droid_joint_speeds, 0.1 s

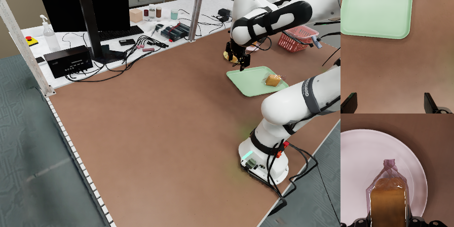R joints -125 -55 125 -98 51 123 -28, 638 -420 53, -2 -3 -100, 18 -98 2, 41. L joints -16 -28 -3 -155 -24 127 100, 338 351 253, -7 -30 -95, -97 25 0, 89. Camera -44 1165 767, 47 -48 -75, -63 -77 10

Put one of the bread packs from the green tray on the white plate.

[0.03, -0.02, -0.03, -0.01, 0.04, -0.01, -0.02, 0.53, 0.00, 0.00, 0.00, 0.00, 0.00, 0.00, 0.00, 0.00]
